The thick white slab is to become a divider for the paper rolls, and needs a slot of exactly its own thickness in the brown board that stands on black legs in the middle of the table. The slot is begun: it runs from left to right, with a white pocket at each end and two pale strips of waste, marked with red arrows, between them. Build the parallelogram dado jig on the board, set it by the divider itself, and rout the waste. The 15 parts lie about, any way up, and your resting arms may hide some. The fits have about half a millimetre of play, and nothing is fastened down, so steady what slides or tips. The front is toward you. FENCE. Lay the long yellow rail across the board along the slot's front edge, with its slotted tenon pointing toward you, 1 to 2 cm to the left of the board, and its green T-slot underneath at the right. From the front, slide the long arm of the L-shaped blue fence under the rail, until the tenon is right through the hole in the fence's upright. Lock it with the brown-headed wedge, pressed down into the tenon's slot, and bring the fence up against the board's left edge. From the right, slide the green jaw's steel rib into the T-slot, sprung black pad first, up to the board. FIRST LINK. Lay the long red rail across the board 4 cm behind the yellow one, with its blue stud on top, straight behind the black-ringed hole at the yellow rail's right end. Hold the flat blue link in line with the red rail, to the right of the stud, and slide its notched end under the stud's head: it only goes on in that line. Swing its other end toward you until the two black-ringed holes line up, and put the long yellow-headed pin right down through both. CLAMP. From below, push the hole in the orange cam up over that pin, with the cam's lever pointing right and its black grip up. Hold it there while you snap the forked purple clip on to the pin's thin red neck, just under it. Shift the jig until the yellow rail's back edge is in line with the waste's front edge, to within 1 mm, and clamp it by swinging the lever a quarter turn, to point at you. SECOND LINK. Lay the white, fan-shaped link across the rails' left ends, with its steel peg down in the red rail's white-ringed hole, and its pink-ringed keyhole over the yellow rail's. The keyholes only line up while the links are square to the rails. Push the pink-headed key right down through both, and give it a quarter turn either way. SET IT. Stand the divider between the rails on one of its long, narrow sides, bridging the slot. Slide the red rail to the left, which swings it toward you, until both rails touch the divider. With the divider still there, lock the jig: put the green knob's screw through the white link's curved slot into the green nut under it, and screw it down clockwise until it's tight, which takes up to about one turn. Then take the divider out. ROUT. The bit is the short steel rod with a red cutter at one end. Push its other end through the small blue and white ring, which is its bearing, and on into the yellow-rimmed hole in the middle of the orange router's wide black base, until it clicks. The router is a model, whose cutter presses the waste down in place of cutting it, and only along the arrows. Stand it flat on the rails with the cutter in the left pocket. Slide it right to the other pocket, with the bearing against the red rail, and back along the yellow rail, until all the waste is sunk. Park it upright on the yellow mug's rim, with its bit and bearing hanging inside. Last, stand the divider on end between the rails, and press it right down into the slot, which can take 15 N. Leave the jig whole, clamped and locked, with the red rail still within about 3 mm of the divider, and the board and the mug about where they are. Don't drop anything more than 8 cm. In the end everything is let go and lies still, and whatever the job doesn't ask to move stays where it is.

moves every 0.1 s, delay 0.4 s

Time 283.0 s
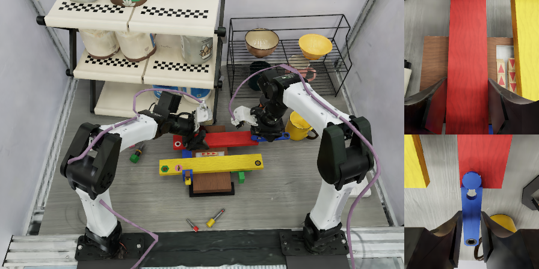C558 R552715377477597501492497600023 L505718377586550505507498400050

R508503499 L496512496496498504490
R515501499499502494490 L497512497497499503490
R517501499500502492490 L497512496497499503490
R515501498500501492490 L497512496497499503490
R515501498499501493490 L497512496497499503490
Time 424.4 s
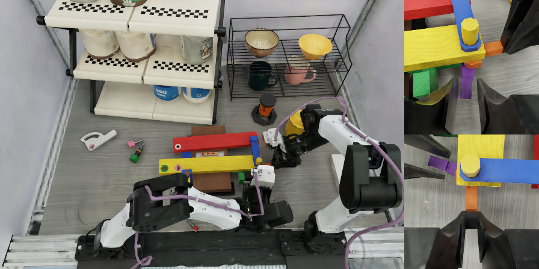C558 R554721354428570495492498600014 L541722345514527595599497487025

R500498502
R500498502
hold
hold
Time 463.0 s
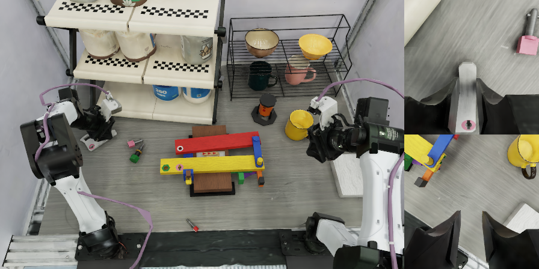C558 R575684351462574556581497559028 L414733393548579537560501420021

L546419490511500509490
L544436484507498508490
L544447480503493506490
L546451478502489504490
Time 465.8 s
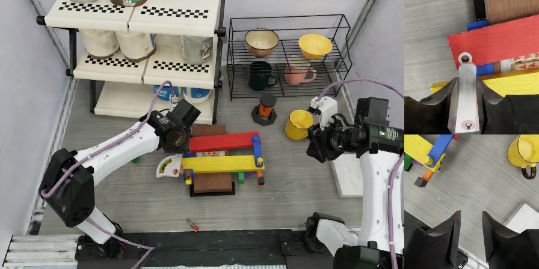C558 R575684351462574556581497559028 L480710365506587548599499490022

hold
L498501501
L497501502
L497502503
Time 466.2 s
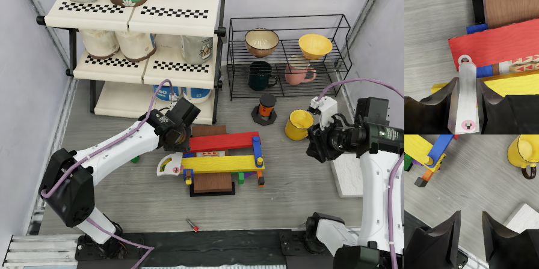C558 R575684351462574556581497559028 L481709366507587549599498490022

L498503503
L500503502
L501503501
L501503499
L502504499
L502504498
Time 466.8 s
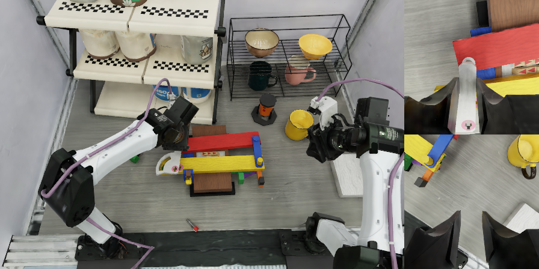C558 R575684351462574556581497559028 L479709367506586550600498492022

L502504498
L501504498
L501503498
L501503498
L500503498
L499502498
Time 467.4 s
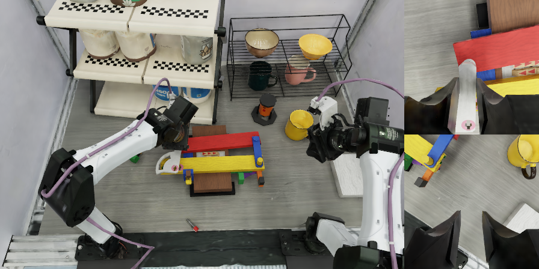C558 R575684351462574556581497559028 L479709368506586550600498491022

L499502499
L499501499
L499501499
L499501499
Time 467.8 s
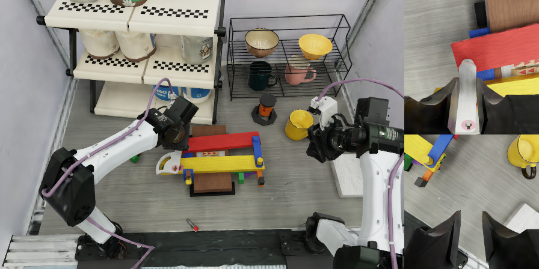C558 R575684351462574556581497559028 L480710368507587550599498490022

L499501499
L499502499
L499501499
L499501499
L499501499
L498503499
L498505499
L498506499
L499505501
L500504501
L499505501
L499506500
L499506500
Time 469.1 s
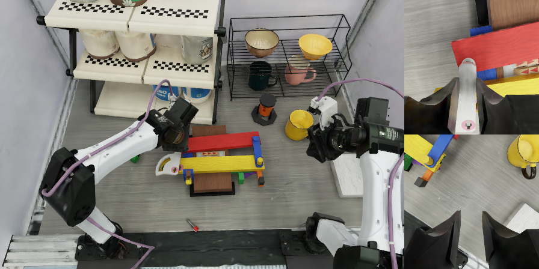C558 R575684351462574556581497559028 L479711367507587549599498490022

L499505500
L499503500
L499502500
hold
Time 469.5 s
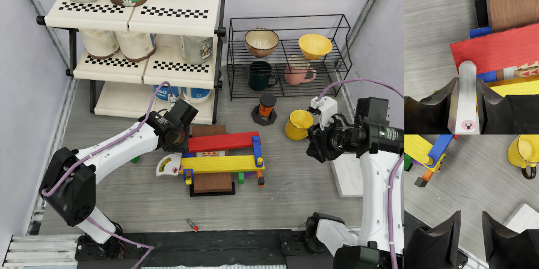C558 R575684351462574556581497559028 L480713367507587549599498490022

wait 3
L499503500
L499505500
L499504504500497501490
L499503507500494501490
L499501507500494500490
L499500510500492500490
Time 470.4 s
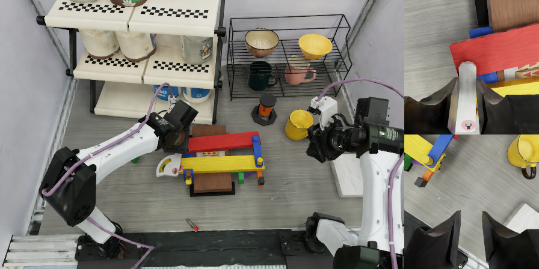C558 R575684351462574556581497559028 L480714367507587549599498490022

L499500512500490500490
L499500513500489501490
L498500513500489501490
L497500513500488501490
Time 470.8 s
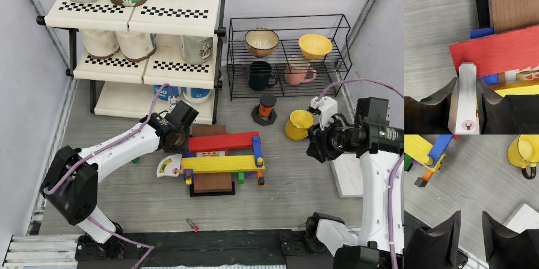C558 R575684351462574556581497559028 L480715368506587549600498491021

L497500510500490501490
L497500507500492501490
L497500505500494501490
L497500504500495501490
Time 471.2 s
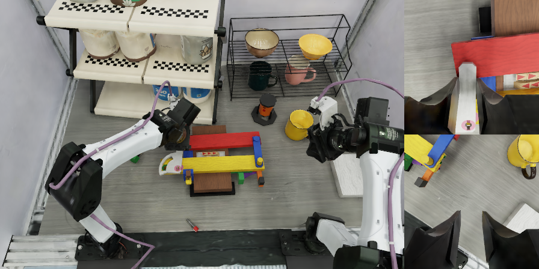C558 R575684351462574556581497559028 L480715370503587550600498497021

L497500504500496501490
L497500504500496501490
L497500503500496501490
L497500502
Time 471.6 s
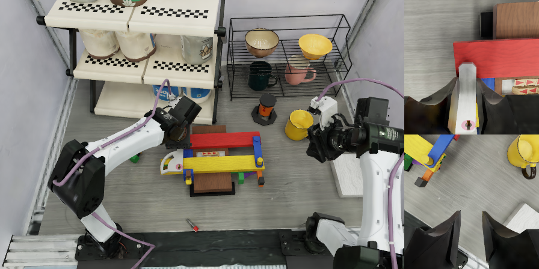C558 R575684351462574556581497559028 L480715372501587550600498501021

L497500501
L497501500
L497500500
L498500500
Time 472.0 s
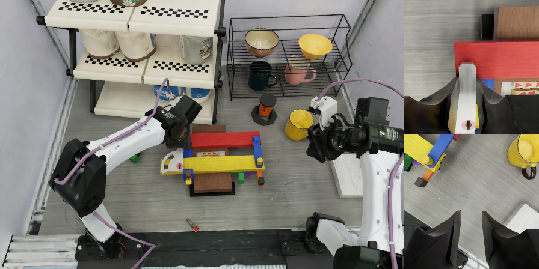C558 R575684351462574556581497559028 L480715372500587550600498504022

L498500500
L498500500
L498500500
L498500500
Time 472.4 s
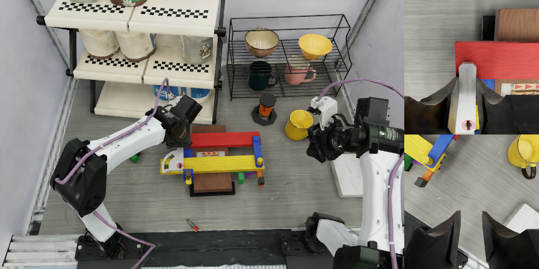C558 R575684351462574556581497559028 L480715373499587550600498506022

L498500500
L498500500
hold
L498500498
L497499497
L497500496
L497501494
L498501494
L498501494
L498501494
L498501494
L498501494
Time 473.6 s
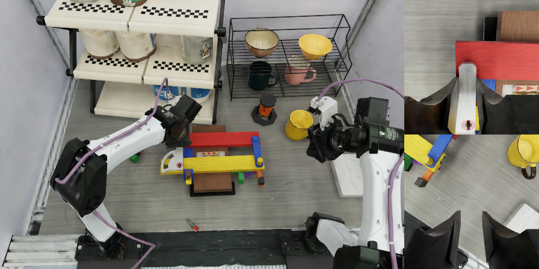C558 R575684351462574556581497559028 L479715373498587550600498506022

L498501494
L498501494
L498501494
L499501494
L500501495
L500501496
L500501496
L500501496
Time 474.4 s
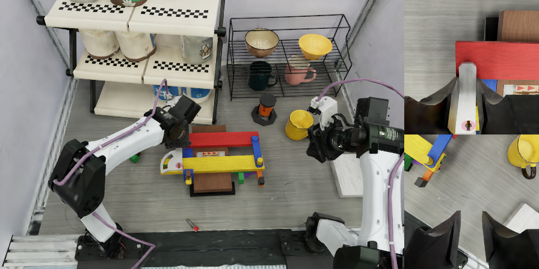C558 R575684351462574556581497559028 L479715373498586551600498506022

L500501496
L500501497
L500501498
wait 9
L501500498
L502500497499501500490
L502500496
L503500496
L503500496
L503500497
L503500498
L503500498
L503500498
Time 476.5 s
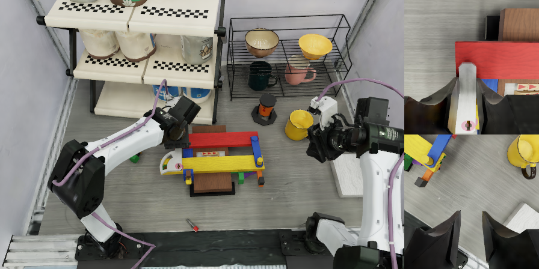C558 R575684351462574556581497559028 L478715372498586551600499506022

L503500499
L503500499
L503500500
L503500500
L503500500
L502500500
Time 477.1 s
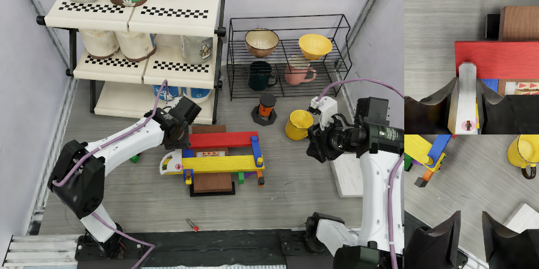C558 R575684351462574556581497559028 L478715371497586550600499506022

L502500500
L502500500
L502500501
L502500501
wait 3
L503500501
L503500501500501499490
L504500502
L505500502
L505500502
L505500502
L504500502
L504500502
L504500502
L503500502
L503500502
L503500502
L503500502
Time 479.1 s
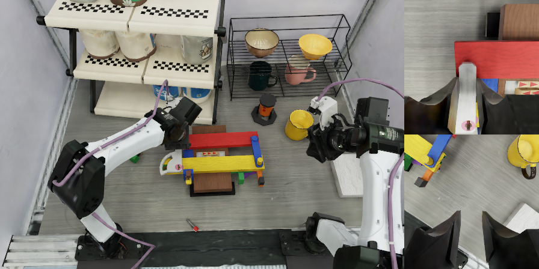C558 R575684351462574556581497559028 L478715371497587550600500506022

L503500502
L503500502
L503500502
L503500502
L503500502
L503500502
L503499502
L503499502
L503498503
L503499503
L502499502
L502499502
L502499502
L502499502
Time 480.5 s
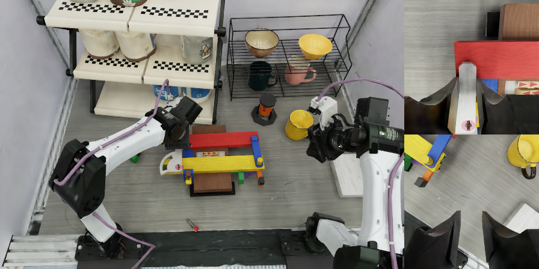C558 R575684351462574556581497559028 L479715371497587549600500505022

L502499502
L501499502
L501499502
L501499502
L501499502
L501499502
hold
L499499501
L498499501
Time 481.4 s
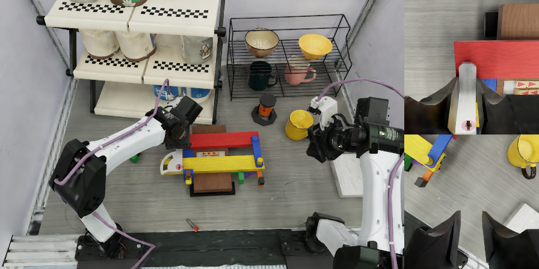C558 R575684351462574556581497559028 L479715371498587549600499505022

L499499502
L499499502
L499499503
L499499504
L499499503
L499499503
L499499503
L499499503
L499499503
L499499503
L499499503
L499499502
L499499502
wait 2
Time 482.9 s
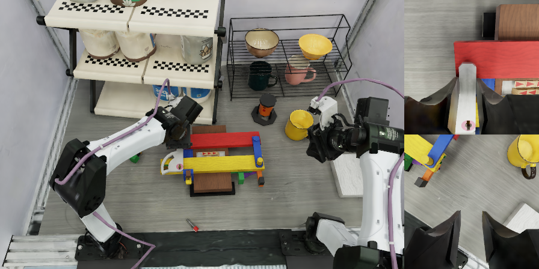C558 R575684351462574556581497559028 L480715371499587549600499505022

L499499502
L499499502
L499499502
L499499502
L499499502
L499499502
L499499501
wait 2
L499500501500500500515
L499500500500500500515
L499500500500500500514
L497498499
L496497499
L496497499
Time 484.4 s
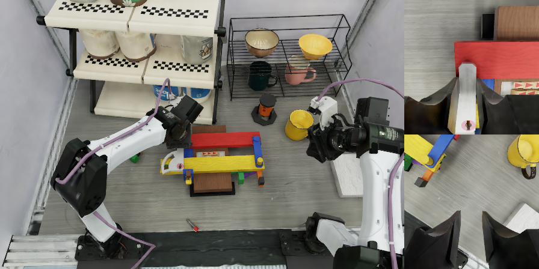C558 R575684351462574556581497559028 L480715372499587549600498504028

L497497499
L497497499
L497497499
L497497499
L497498499
L497498498
L497498498
L498498498
L499498498
L499499498
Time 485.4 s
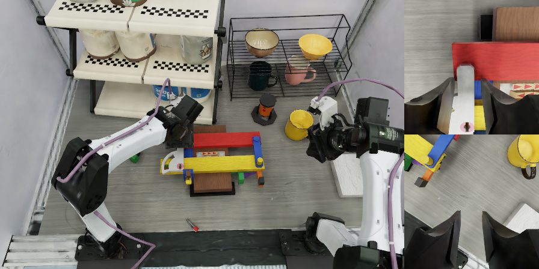C558 R575684351462574556581497559028 L480715372500587549600498504035

hold
hold
hold
hold
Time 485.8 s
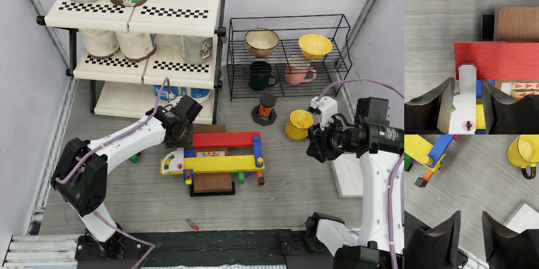C558 R575684351462574556581497559028 L480715372499587549600498504035

hold
L502491496500500500518
L504481491500501500518
L490474490493509503513
L476468491486517504500
L459477493478528502500
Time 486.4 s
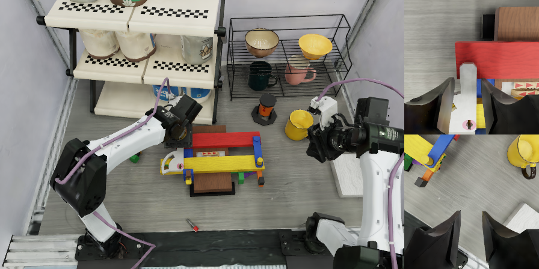C558 R575684351462574556581497559028 L480714372499587549600499504038

L444492492471537500500
L442503488471545493500
L448506485472552485500
L459513489481554474500
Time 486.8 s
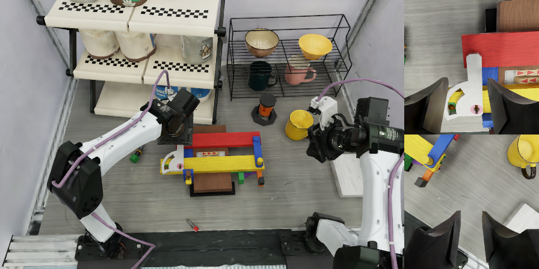C558 R575684351462574556581497559028 L476707371500589545600501497053

L466518494488554466500
L471525499502549459500
L476528504512544455500
L480532508525536454500
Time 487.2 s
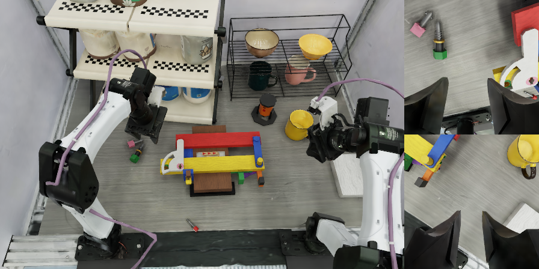C558 R575684351462574556581497559028 L453705372514597521595494468053

L482535511533529454500
L482533513542520458500
L480526520550513462500
L484522523553505470500
